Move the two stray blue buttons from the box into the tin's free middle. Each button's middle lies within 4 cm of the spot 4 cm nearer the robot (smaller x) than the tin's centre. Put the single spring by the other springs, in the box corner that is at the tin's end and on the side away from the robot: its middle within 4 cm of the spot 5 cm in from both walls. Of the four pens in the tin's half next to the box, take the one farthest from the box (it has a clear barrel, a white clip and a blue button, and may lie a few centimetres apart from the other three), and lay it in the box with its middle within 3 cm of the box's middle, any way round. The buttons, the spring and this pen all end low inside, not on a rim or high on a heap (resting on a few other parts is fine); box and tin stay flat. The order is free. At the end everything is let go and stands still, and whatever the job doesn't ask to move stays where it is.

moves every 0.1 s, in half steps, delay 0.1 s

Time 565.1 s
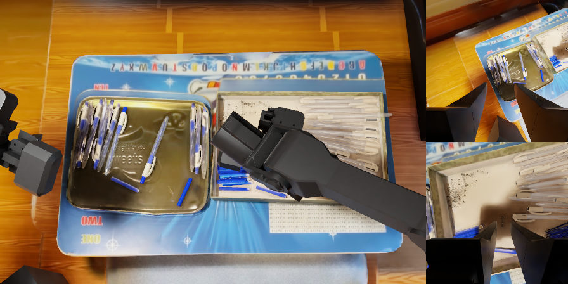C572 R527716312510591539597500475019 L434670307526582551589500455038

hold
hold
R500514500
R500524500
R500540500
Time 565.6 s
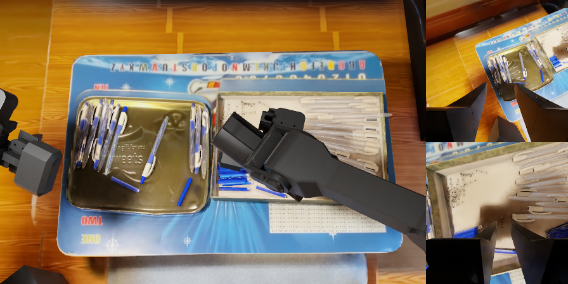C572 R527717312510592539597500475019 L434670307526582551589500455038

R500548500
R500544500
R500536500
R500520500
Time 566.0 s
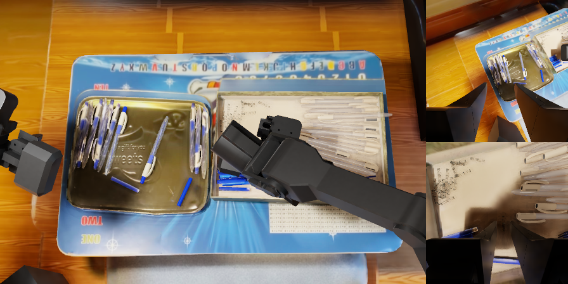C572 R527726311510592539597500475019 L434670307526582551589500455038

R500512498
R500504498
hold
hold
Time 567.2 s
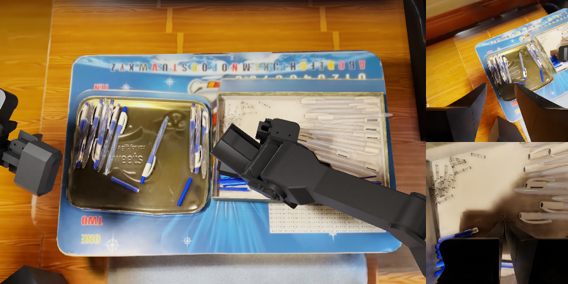C572 R527727312510591540597501475001 L434670307526582551589500455038

hold
hold
hold
R500490500
R500476500
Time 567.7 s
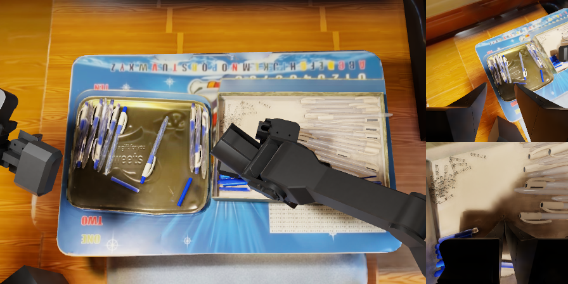C572 R527727311510591540597501475001 L434670307526582551589500455038

R489462515502494500500
R476452532504488502500
R451468567502476502500
R431490591502468500500
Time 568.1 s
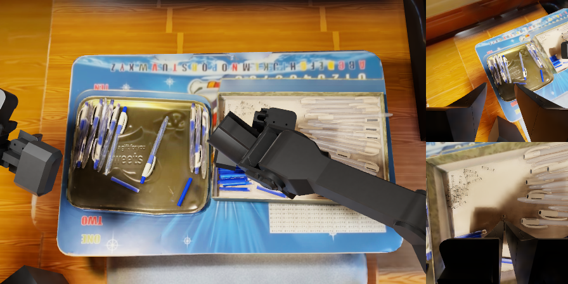C572 R524721316508591540598500480001 L434670307526582551589500455038

R440510578502472500500
R460518557504480500500
R480520527502490500500
R491516511
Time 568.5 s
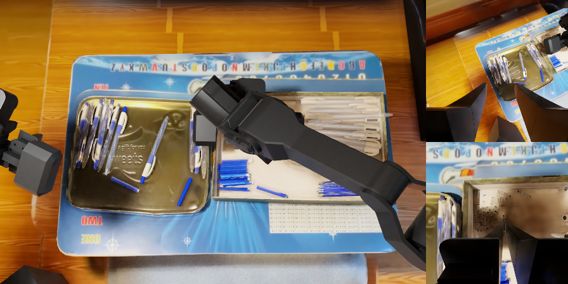C572 R514724329501591540600500497001 L434670307526582551589500455038

R500508502
R500504502
hold
R498496502
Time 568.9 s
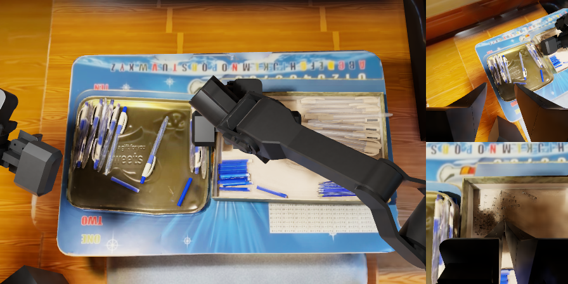C572 R514726329501591541600500498001 L434670307526582551589500455038

R498496502
R498496502
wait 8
R498498498500500500514 L512512505498498500500
R500498500500500500513 L521524508
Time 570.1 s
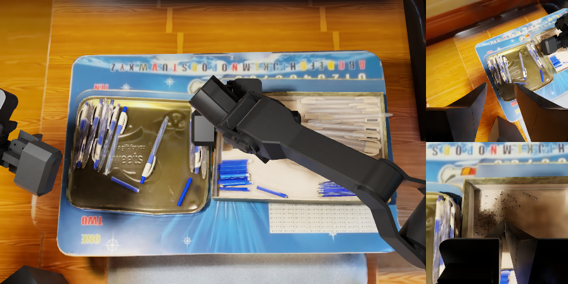C572 R514726329501591541600500498002 L434670307526582551589500455038

R500488498500500500511 L545554515496494500500
R500480500 L561572521496492502500
R502460498 L580592526494490502500
R506448494500498500500 L588598529494490502500
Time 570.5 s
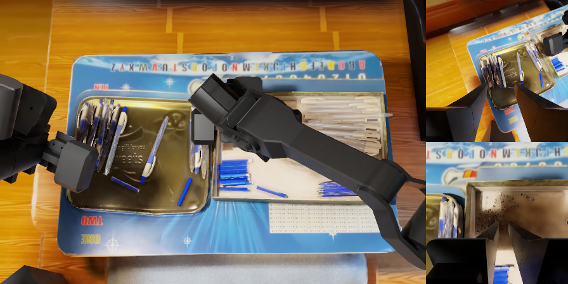C572 R514723329501591541600500498014 L445681310523584549591499458038

R523442482502492500500 L592606531494490502500
R540442471504484500500 L592604531494490502500
R560456454506478500500 L582596528494490502500
R572468443506472500500 L574584524494492502500
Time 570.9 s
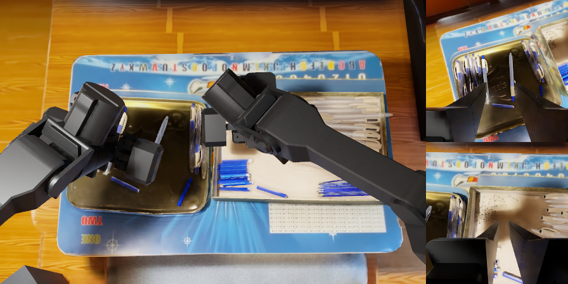C572 R520712325497590543600501505014 L463702316519586547593499464038

R585476432508468501500 L553560518496494502500
R592476427510464501500 L537540513498496500500
R596474423510462501500 L518518507
R598474423510464503500 L506506502
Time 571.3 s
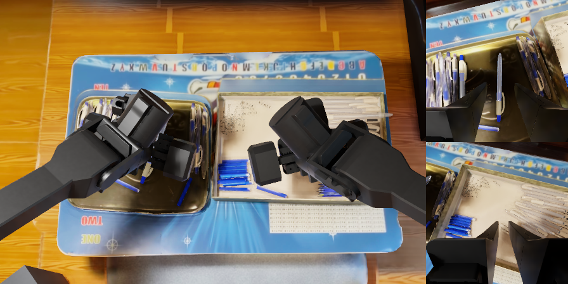C572 R537705312486588546596501528014 L472714319516588545595499468038

R594474427510464503500
R590476426508466501500
R577478438508470501500
R568480445506474500500
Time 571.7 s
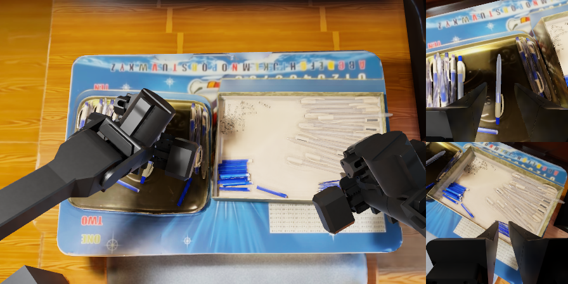C572 R556700298473585546587500550014 L473714319516588545595499468038

R547486461504480500500
R532490472504486500500
R513496487502494500500
R504500496
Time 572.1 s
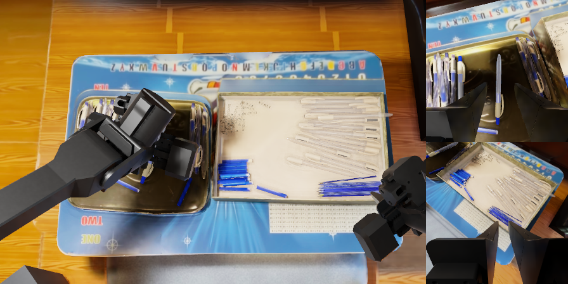C572 R564697291467583545580499560014 L473714319516588546595499468038

hold
hold
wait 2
L500512500500500500486
L500524502500500502486
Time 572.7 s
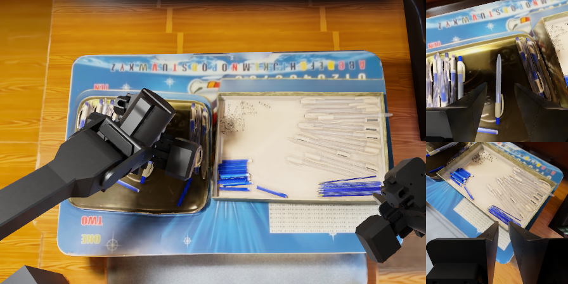C572 R565697290467583545580499561014 L473714319516587546595499468032

L500540502
L498550502500502500500
L498546500
L500538500
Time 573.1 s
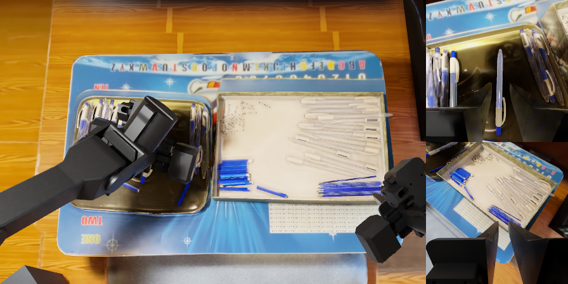C572 R565697290467583545580499561014 L473722319516587546595499468025

L500522500
L498512500
L500504498
hold
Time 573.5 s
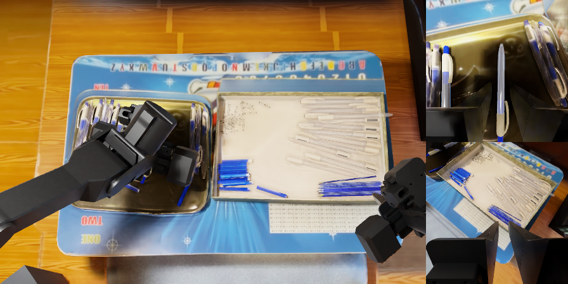C572 R565697290467583545580499561014 L472726319517587546595499467025

hold
hold
L500504500500500500475
L500506498500500502475
L500502500500500500490
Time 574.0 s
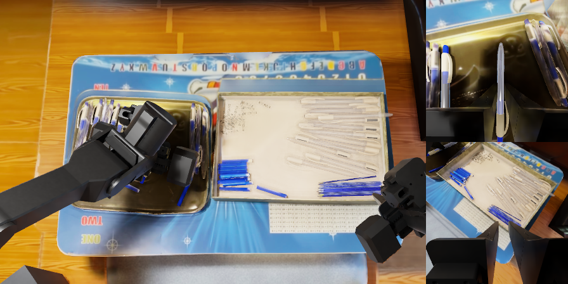C572 R565697290467583545580499561014 L472726319517587546595499467008

L498502500498500500493
L500502498498500500493
L500500500500500500493
hold
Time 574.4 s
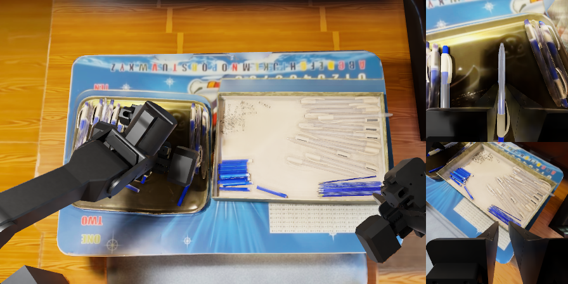C572 R565697290467583545580499561014 L473726319517587546595499467006

hold
L498488498
L498474498
L500450500
L504434502
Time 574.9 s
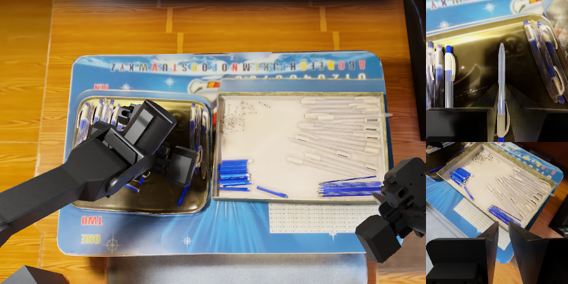C572 R565697290467583545580499561014 L472723319516588545594499467006

L526438502502514498493
L548448502504528496493
L582472500504548496493
L604488502504562496493
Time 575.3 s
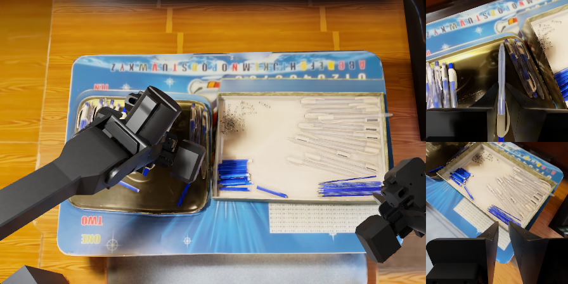C572 R565697290467583545580499561014 L479713319523587543589499455006

L626492499506574496493
L639490498506582494493
L644490499507586492493
L644490499507586492493
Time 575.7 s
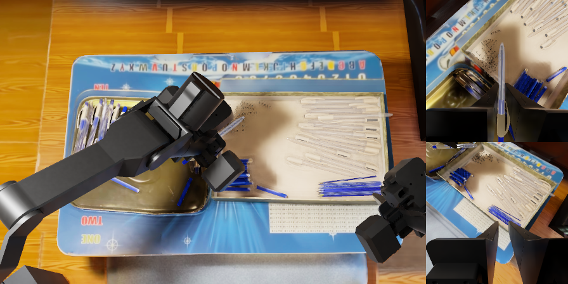C572 R565697290467583545580499561014 L504713319544585527555498416006

L635496498508580495493
L625502497506574494493
L598518499504558496493
L576526500504546496493
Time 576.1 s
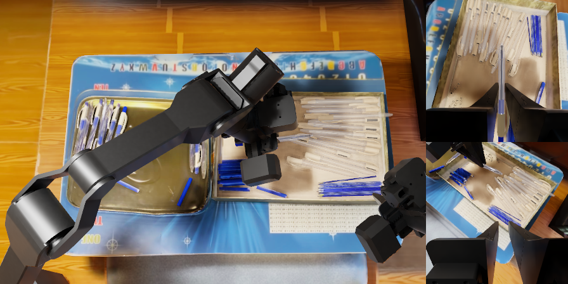C572 R565697290467583545580499561014 L530715318556583501503499400006

L544534501502526498493
L520536499500512498493
L508526503
L502520502
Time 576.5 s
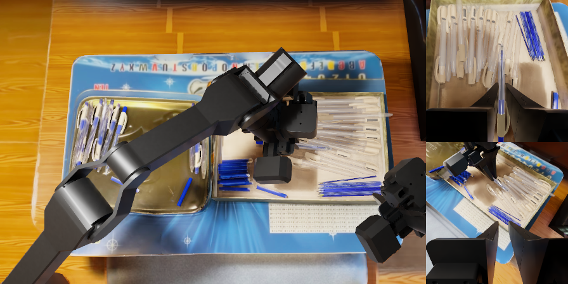C572 R565697290467583545580499561014 L537722318556583492486500401006

L502508500
L502502502
hold
L502498502
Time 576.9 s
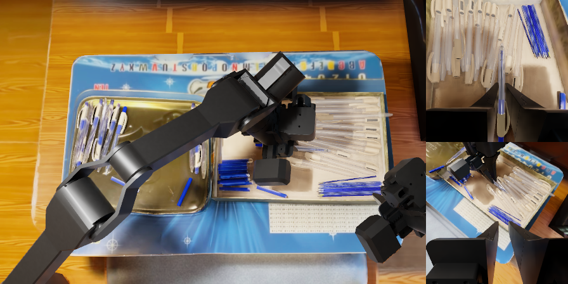C572 R565697290467583545580499561014 L537725318556582492486500401006

L502496500
L502494502
hold
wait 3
R500500500500500500520 L500498500500500500514
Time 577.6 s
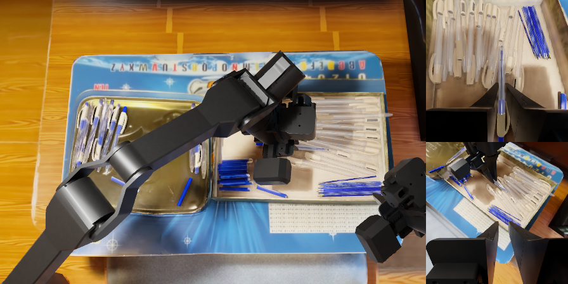C572 R565697290467583545580499561014 L537725318556582492486500401006

R500500500500500500520 L500498500502500500509
R500500500500500500509 L500488500502498500508
L500480500500500500495
L498460498
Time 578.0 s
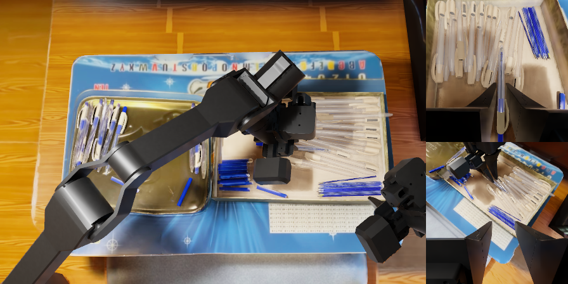C572 R565697290467583545580499561033 L537723318556582493487500401013

L494448498
L482440497500494500500
L470440496500488500500
L450452494500482500500
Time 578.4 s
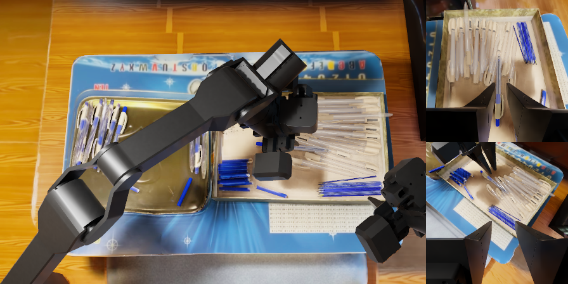C572 R565697290467583545580499561033 L535713318557582494489500401015

L438466493500478500500
L425470490498474500500
L415468488498470500500
L403464487500466500500
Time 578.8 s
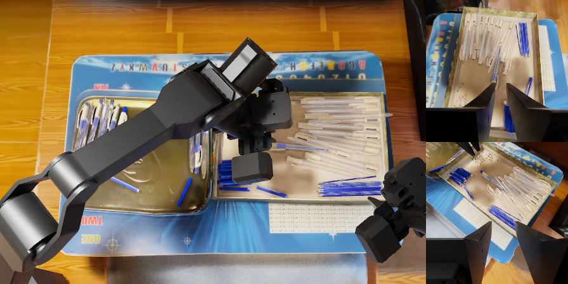C572 R565697290467583545580499561033 L522704316557582503505500400015

L399462486500464500500
L389460486500462500500
L385456483500460500500
L379456483498460500500
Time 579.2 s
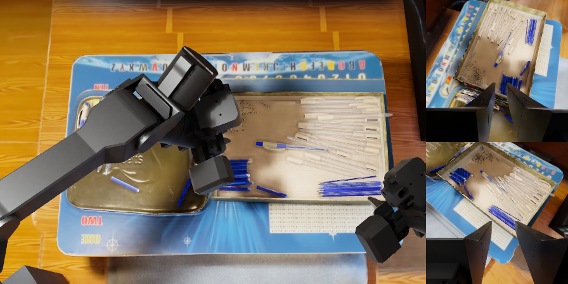C572 R565697290467583545580499561033 L502695313554582517530500405015

L377456483498458500500
R482508505496492500500 L377454483498458500500
R463516509492482497500 L379454483500458502500
R431528517484464497500 L381456483500460500500
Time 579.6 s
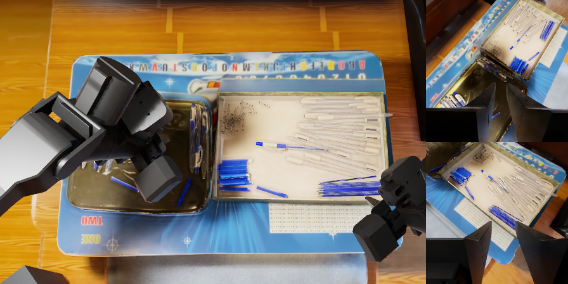C572 R563698291466584542578500563033 L477685310547582532556499417015

R406540523478450494500 L385456483500460500500
R384548527474440494500 L391460484500462500500
R377550531472436494500 L397462484500466502500
R381546529474440496500 L409464485500470500500
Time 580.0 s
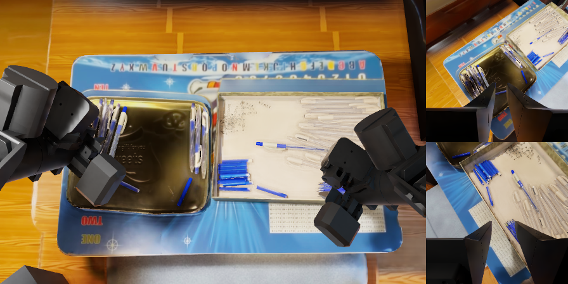C572 R543706296459590515552510585033 L455676307537582543576500435015

R392544526476442496500 L417468488500472500500
R420534520480458495500 L432474491500476500500
R445522514486472497500 L442478492500480500500
R475510506494486498500 L462484495500488500500
